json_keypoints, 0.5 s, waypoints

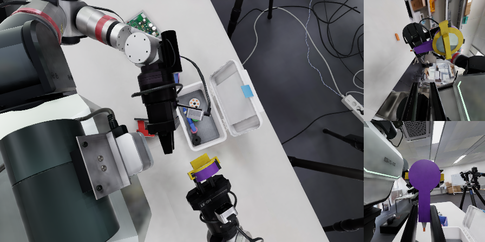R 206 -88 346, -2 91 42, 98 9 -15, 20. L 156 6 372, -22 -93 -28, -20 -24 95, 21. Camera 182 -23 918, 6 14 -99, 91 -40 0
{"right": {"points": [208.5, -197.2, 295.5, 186.1, -90.0, 348.6, 225.4, -86.2, 342.5]}, "left": {"points": [183.2, 118.1, 405.2, 152.2, 1.3, 391.0, 160.5, 10.9, 352.2]}}

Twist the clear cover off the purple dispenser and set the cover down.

{"right": {"points": [208.5, -196.9, 295.5, 195.9, -88.9, 347.1, 215.6, -87.0, 344.0]}, "left": {"points": [195.2, 105.0, 414.3, 209.8, -14.1, 434.5, 203.8, -14.9, 395.4]}}
